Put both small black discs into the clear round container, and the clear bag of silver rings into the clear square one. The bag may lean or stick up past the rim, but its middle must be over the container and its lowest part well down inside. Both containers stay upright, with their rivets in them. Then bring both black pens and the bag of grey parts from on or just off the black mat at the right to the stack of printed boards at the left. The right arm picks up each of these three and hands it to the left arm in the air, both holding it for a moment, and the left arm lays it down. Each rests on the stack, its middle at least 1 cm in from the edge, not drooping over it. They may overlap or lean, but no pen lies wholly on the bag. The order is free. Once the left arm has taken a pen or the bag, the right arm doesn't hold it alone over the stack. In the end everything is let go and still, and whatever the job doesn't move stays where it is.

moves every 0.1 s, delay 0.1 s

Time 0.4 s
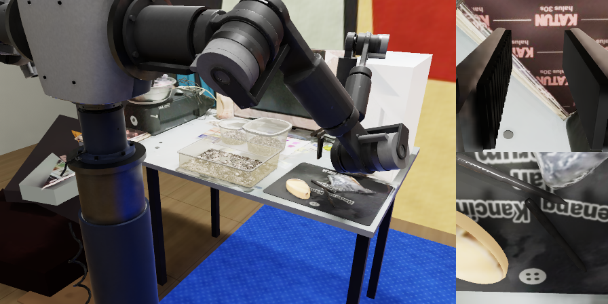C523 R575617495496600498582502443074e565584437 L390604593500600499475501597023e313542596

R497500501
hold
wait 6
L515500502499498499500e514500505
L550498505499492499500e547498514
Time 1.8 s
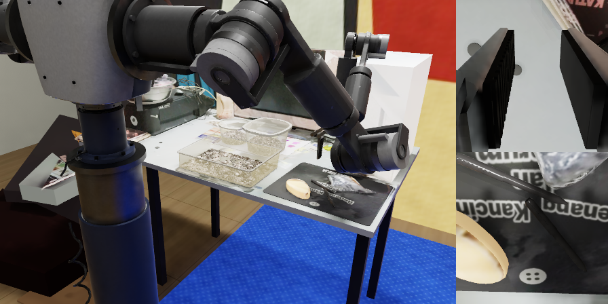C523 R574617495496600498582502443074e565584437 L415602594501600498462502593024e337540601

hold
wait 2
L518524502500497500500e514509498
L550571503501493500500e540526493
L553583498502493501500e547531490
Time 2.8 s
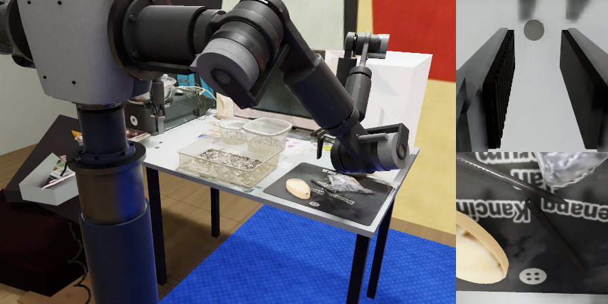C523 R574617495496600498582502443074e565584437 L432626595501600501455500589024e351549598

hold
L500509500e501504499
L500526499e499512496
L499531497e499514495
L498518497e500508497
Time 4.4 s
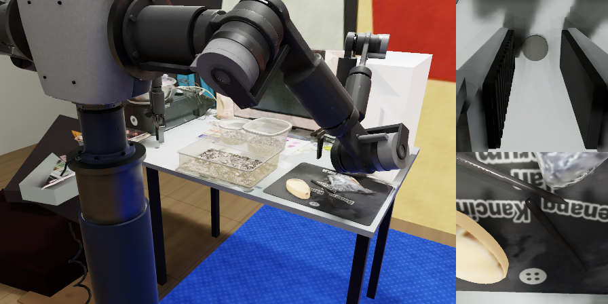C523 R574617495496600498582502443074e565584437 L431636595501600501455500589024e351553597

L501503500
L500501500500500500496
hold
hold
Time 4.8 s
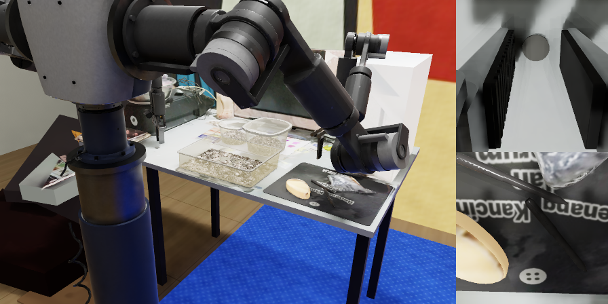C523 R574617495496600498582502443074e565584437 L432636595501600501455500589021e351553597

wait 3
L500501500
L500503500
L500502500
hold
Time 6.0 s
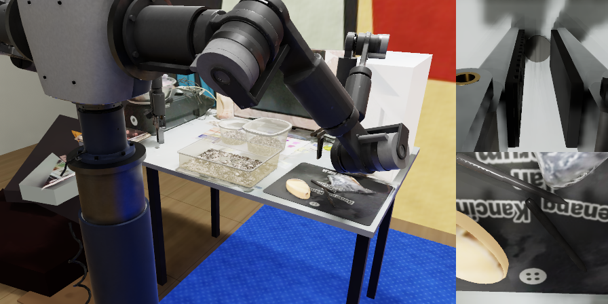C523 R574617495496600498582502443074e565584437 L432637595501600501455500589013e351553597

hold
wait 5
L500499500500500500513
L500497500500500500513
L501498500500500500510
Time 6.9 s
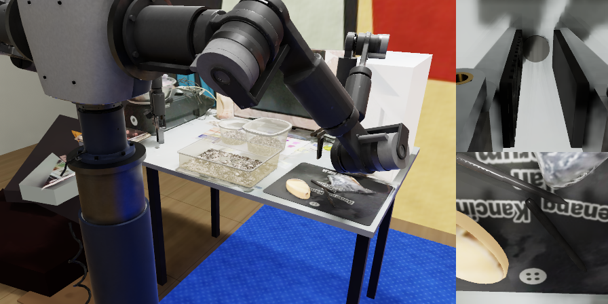C523 R574617495496600498582502443074e565584437 L431637595500600501455499589023e351553597

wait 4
L500500500
L500501500
L500501500500500500495
L500500500500500500495
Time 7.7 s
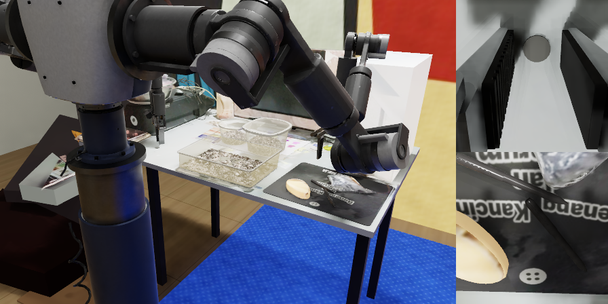C523 R574617495496600498582502443074e565584437 L432637595500600501455500589024e351553597

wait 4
L500502500
L499503500
hold
hold
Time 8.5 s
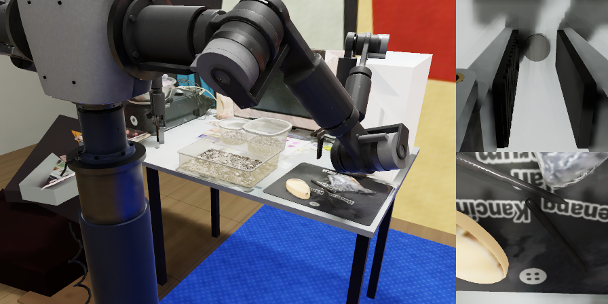C523 R574617495496600498582502443074e565584437 L432637595501600501455500589019e351553597

hold
L500500499500500500494
L500500499500500500494
hold
hold
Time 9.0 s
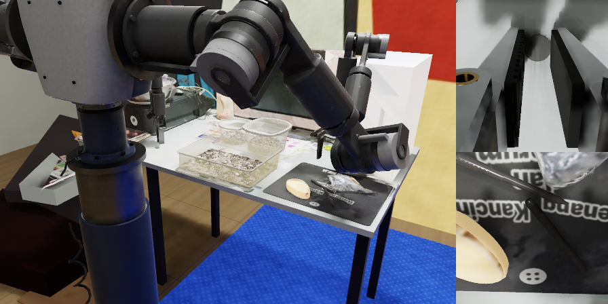C523 R574617495496600498582502443074e565584437 L432637594501600501455500589014e351553597

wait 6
L500499500500500500512
L500497500500500500512
L500498500500500500510
hold
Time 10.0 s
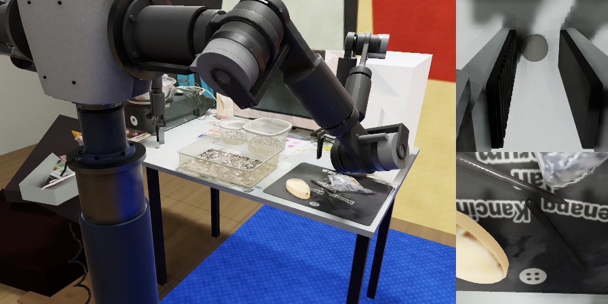C523 R574617495496600498582502443074e565584437 L432637595501600501455499589024e351553597

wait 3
L500501500
L500501500500499500495
L500500500500500500495
hold
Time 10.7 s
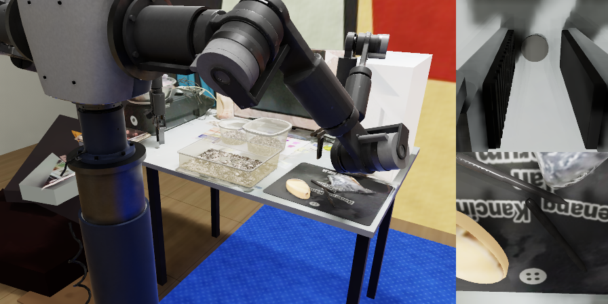C523 R574617495496600498582502443074e565584437 L432637595501600501455499589022e351553597

hold
hold
hold
L500501500
L500502500
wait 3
L500501500500500500495
L500501500500500500495
hold
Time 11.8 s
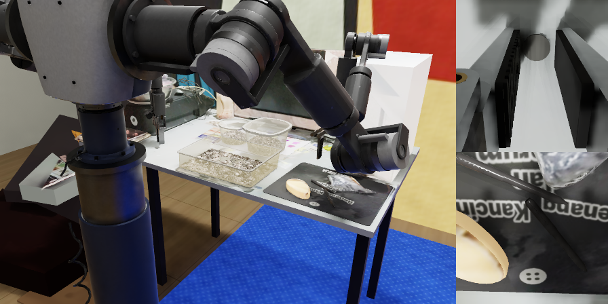C523 R574617495496600498582502443074e565584437 L432637594501600500455500589015e351553597

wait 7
L500501500
L500503500
L500503500
L500503500
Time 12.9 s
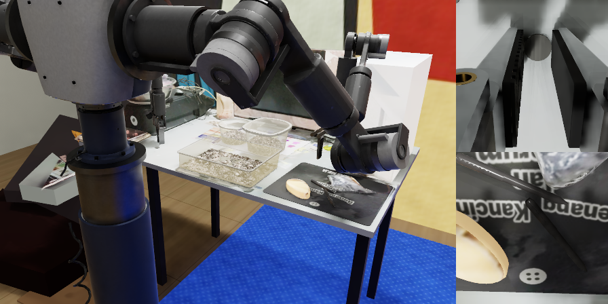C523 R574617495496600498582502443074e565584437 L432637594501600500455500590015e351553597

L499504501
L500505501
L500505500
L500505500
L500502500
L500499501
L500497500
L500495500
L500491501
L500489500
L501487500
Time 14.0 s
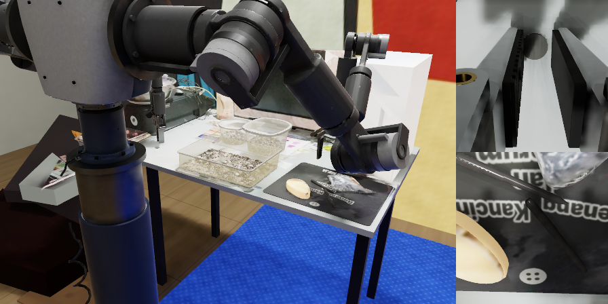C523 R574617495496600498582502443074e565584437 L432635595501600501455500589015e351552597

L501485501
L501484501
L501485501
L501485501
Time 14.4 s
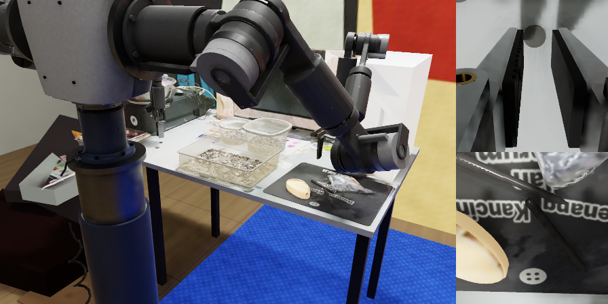C523 R574617495496600498582502443074e565584437 L432630595500600501455500589015e351550598

L500490500
L501496500
hold
hold
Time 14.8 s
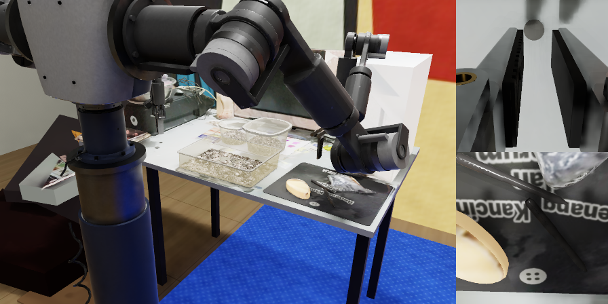C523 R574617495496600498582502443074e565584437 L432627595501600501455500589015e352548598

hold
L500500500500500500512
L500500501500500500512
L500500500500500500509
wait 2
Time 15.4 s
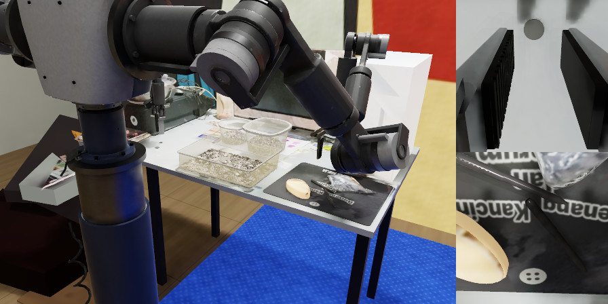C523 R574617495496600498582502443074e565584437 L432627595501600501455500589025e351549598

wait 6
L500509500e500504499
L499526499e499512496
L498530497e499514495
L497517496e500508497
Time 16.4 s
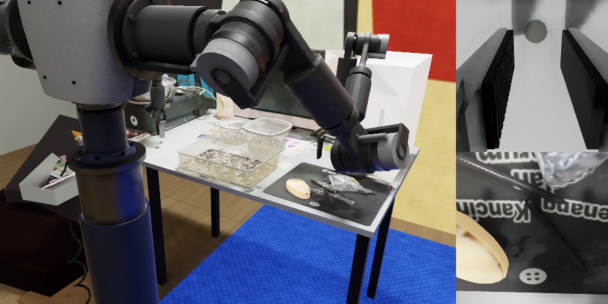C523 R574617495496600498582502443074e565584437 L432633594501600501455500589025e351551598

L499505498
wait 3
L500501500
L500502501
L500502501
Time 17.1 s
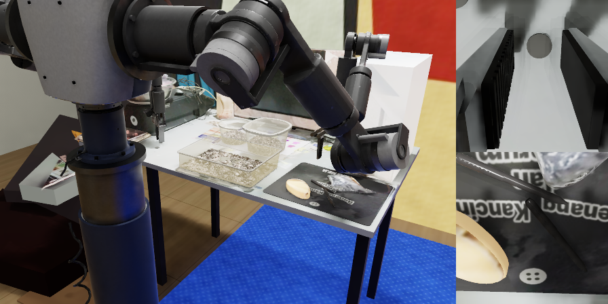C523 R574617495496600498582502443074e565584437 L432635594501600501455500589025e351552597

L500502500
L500503500
L499503500
hold
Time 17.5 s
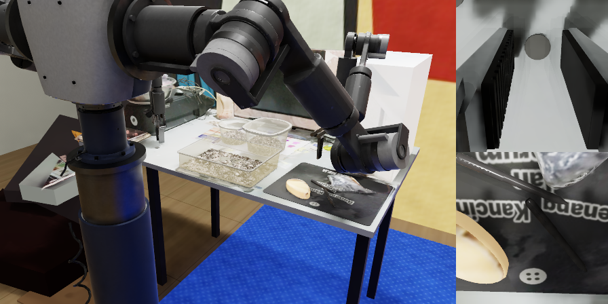C523 R574617495496600498582502443074e565584437 L432636594501600501455500589025e351553597

L500502500
L501502500
L500502500
L500502500500500500495
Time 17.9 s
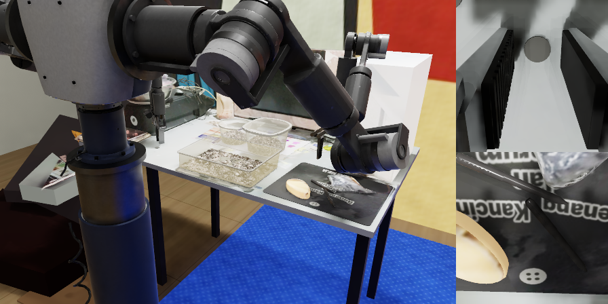C523 R574617495496600498582502443074e565584437 L432636594501600501455500589025e351553597

L500501500500500500495
L500500500500500500495
hold
hold
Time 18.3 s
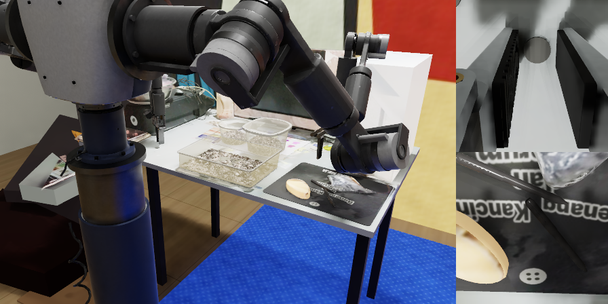C523 R574617495496600498582502443074e565584437 L432637594501600501455500589020e351553597

hold
L500501500
L500502500
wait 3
L500501500500500500494
L500501500500500500494
hold
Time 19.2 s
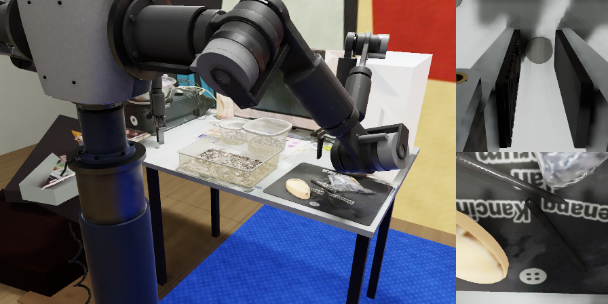C523 R574617495496600498582502443074e565584437 L432637594501600500455500589014e351553597

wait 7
L500501501
L500502501
L500503501
L500504501
L500504501
L500506501
L500505501
L500505501
L500502501
L500499501
L500497501
L500495501
L500491501
L500489500
L500487501
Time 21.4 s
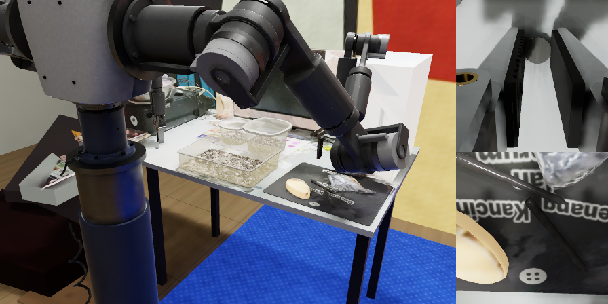C523 R574617495496600498582502443074e565584437 L432635594501600501455500589014e351552597

L501485501
L501485501
L501485500
L501485500
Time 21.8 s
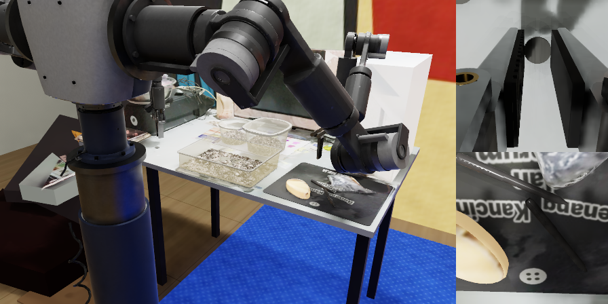C523 R574617495496600498582502443074e565584437 L432629594500600501455500589014e351550598

L501490501
L501496501
hold
hold
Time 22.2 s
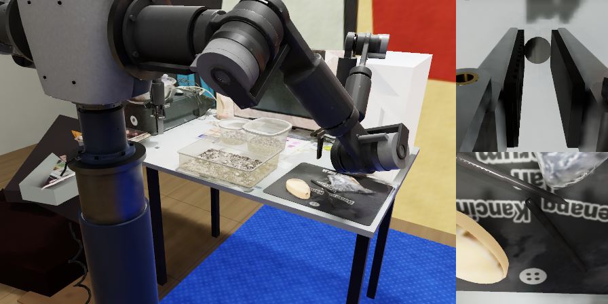C523 R574617495496600498582502443074e565584437 L432627594501600501455500589014e354548598

hold
L510498501e508498500
L538494504501499496500e526494499
L573488506503499492500e548487496
L598480505505499489500e566480491
L612472501507499488500e575474483
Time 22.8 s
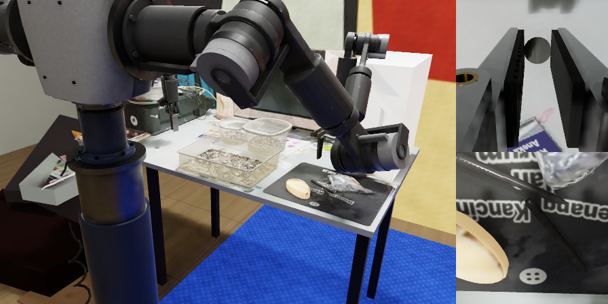C523 R574617495496600498582502443074e565584437 L458622597511599505453501588014e368543596

L611467498508499488500e575471477
L601465494508500488500e567471473
L579469493507500491500e552476474
L548479494504500495500e533484481
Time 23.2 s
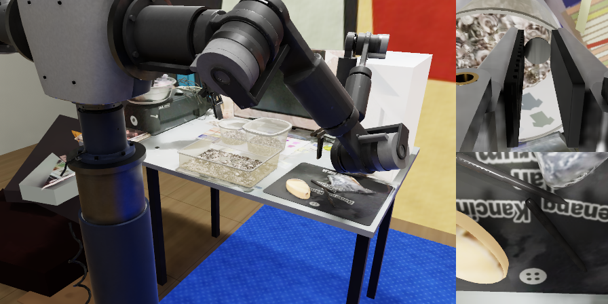C523 R574617495496600498582502443074e565584437 L498609596527595515451500587014e392534588

L520491496e513493492
L505498499
hold
hold
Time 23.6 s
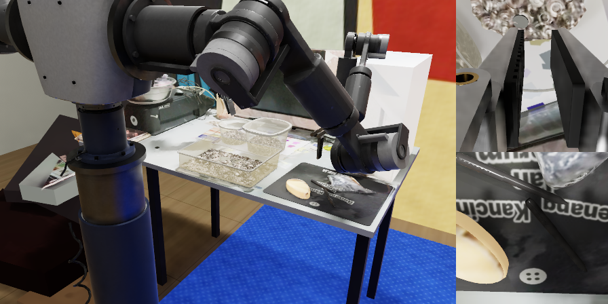C523 R574617495496600498582502443074e565584437 L503607595528595516451500587014e398531584

hold
hold
L502517501e500510498
L506550502e504527492
L504560500e504531489
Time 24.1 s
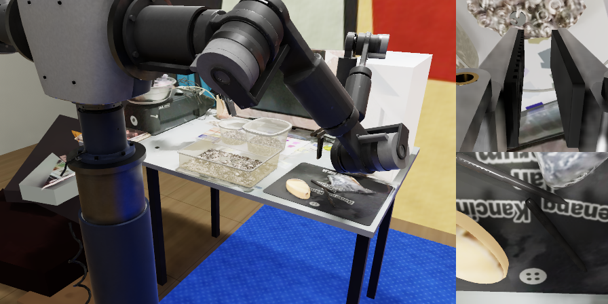C523 R574617495496600498582502443074e565584437 L504611596529594517451500587014e399533584

L500535497e502517494
L499510497
hold
hold
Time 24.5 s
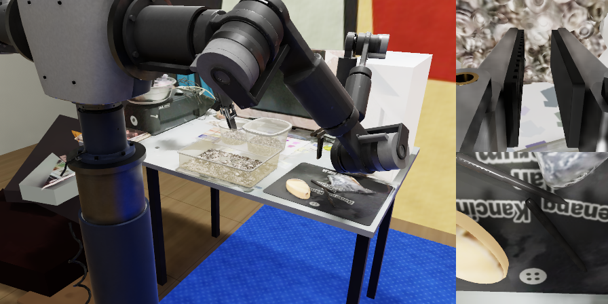C523 R574617495496600498582502443074e565584437 L505624596528595516451499587014e400540581

hold
L500500500500500500516
L500500500500500500516
L500500500500500500512
hold
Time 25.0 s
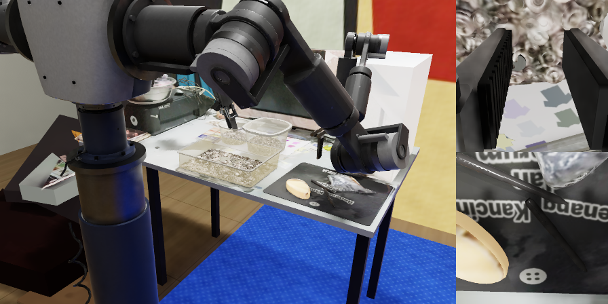C523 R574617495496600498582502443074e565584437 L505624596528595516451499587028e400540581

hold
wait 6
L496488497e494496506
L484462489e484485516
L474442484e475476523
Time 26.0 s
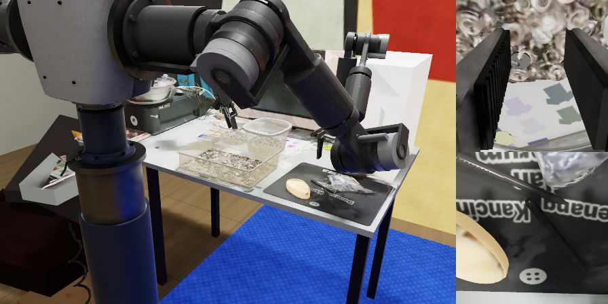C523 R574617495496600498582502443074e565584437 L503620594528595516451500587028e399538582

L476449492e477479520
L489475499e488490510
L498494501
hold
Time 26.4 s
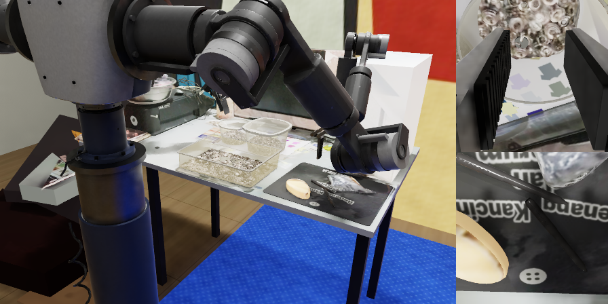C523 R574617495496600498582502443074e565584437 L496604591529594517451499587028e392532589

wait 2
L500500500500500500494
L500500500500500500494
L500500500500500500495
hold
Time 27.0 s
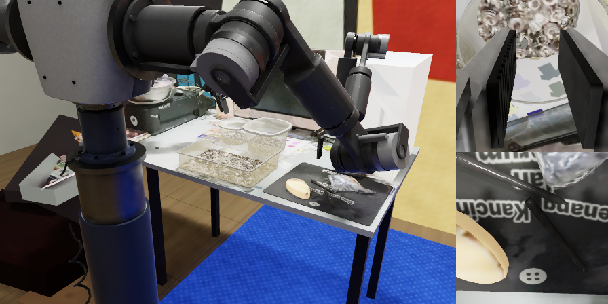C523 R574617495496600498582502443074e565584437 L496604591529594517451499587022e393532588

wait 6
L501502500e501501499
L506508500499501501500e507502495
L511516501498502503500e515502490
L516522501498503504500e522503484
L519525501498503504500e526504480
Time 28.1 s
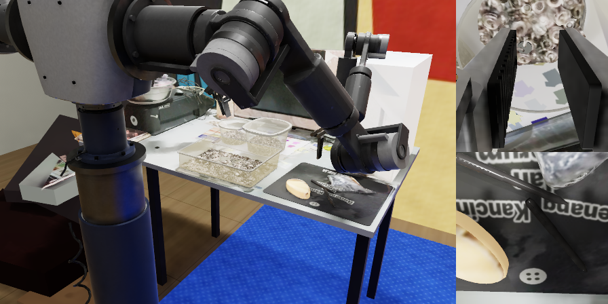C523 R574617495496600498582502443074e565584437 L500610592526596514454499589022e398533584

L520526502497503503500e528505477
L520524503498503502500e528505475
L519522505499502502500e527504473
L517518505500502502500e526503473
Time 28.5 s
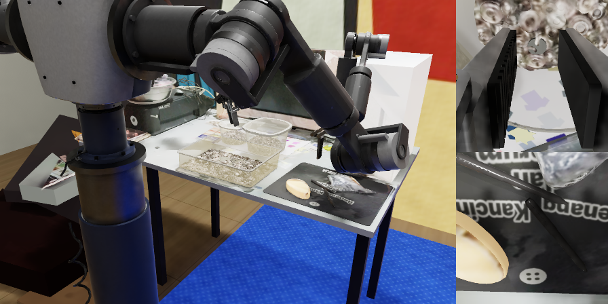C523 R574617495496600498582502443074e565584437 L508620594523597510459501591022e408534575

L514513506501502501500e521503476
L511509504e515503482
L506506502e508502490
L502502501e502501497
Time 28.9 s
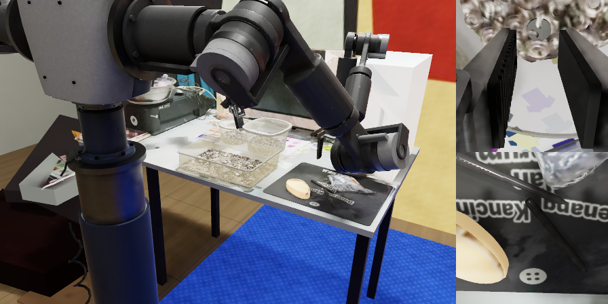C523 R574617495496600498582502443074e565584437 L512624596522597510460500592022e415535568

hold
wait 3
L500502500
L501503500
L501502500
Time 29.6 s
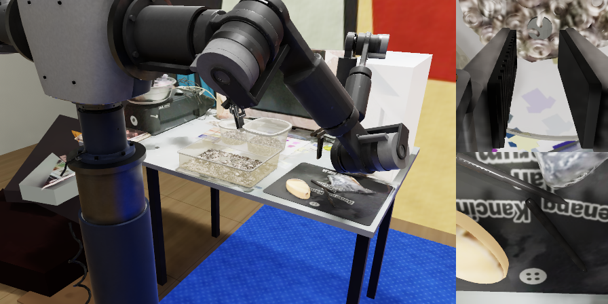C523 R574617495496600498582502443074e565584437 L512624596522597510460500592022e416535566

L500502500
L500503501
L500503501
Le498498503
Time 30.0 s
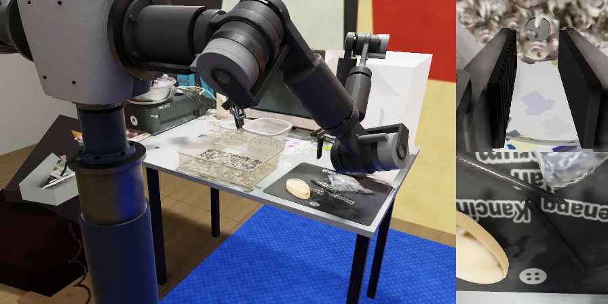C523 R574617495496600498582502443074e565584437 L513625596522597510460499592022e416536566

L500502500
L498502504
L500502502
hold
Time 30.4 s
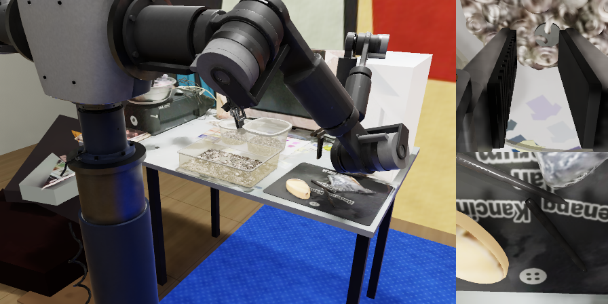C523 R574617495496600498582502443074e565584437 L513626596522597510461500592022e417535565

L501501500
L501502500
L500503500e499500502
L500502500e498499503
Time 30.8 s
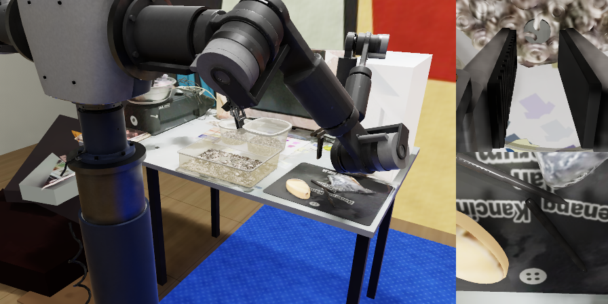C523 R574617495496600498582502443074e565584437 L513627595522597509460500592022e417535565

L499501502
L499500502
hold
hold
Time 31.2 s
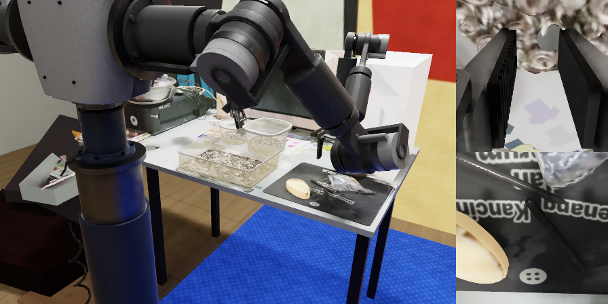C523 R574617495496600498582502443074e565584437 L513628596522597510460500592022e417535564

hold
L500501500
L500502500
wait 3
L500500500500501500492
L501500500500501500492
L500500500500500500494
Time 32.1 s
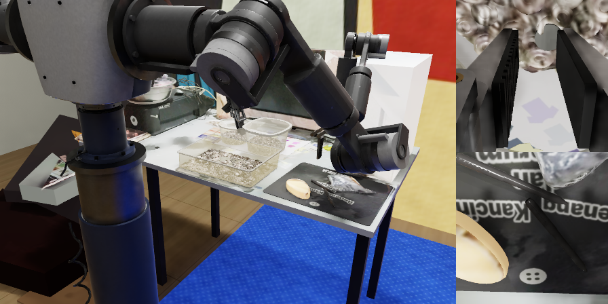C523 R574617495496600498582502443074e565584437 L513628597522597510461500592013e417535565

Le497500503
hold
hold
hold
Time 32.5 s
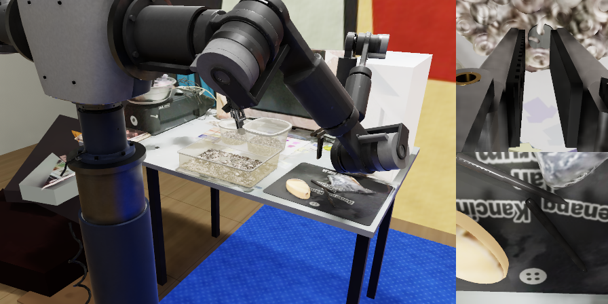C523 R574617495496600498582502443074e565584437 L513628596522597510461500592013e417535564

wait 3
L500500500500500500513
L500500500500500500513
L500500500500500500510
hold
